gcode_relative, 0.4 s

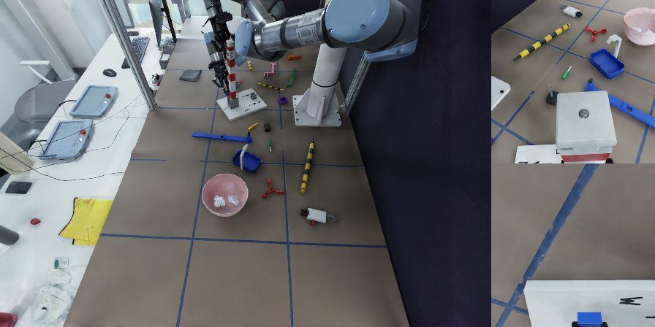R 535 -97 68, -26 43 -87, -86 -51 0, 22. L 498 -36 329, -31 54 -79, 87 50 0, 34. Camera 360 1117 1016, 3 -58 -82, -100 -4 -2

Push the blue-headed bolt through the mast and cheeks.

T1 G91 G1 X-1.8 Y4.0 Z-0.1 A0.0 B0.0 C0.0 S0.0
T2 G91 G1 X0.0 Y0.0 Z0.0 A0.0 B0.0 C0.0 S34.6
